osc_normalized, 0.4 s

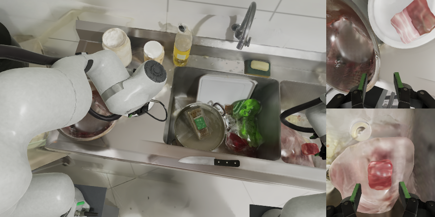R 348 -593 231, 0 0 -100, -99 -17 0, 70. L 340 215 413, -2 37 -93, 6 -93 -37, 52. Camera -13 43 1343, 38 2 -92, 11 -99 2

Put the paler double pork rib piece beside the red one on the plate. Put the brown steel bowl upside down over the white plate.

[-0.007, -0.003, -0.211, 0.005, -0.007, -0.070, -0.55, 0.007, 0.063, -0.133, -0.004, -0.002, -0.170, -0.14]
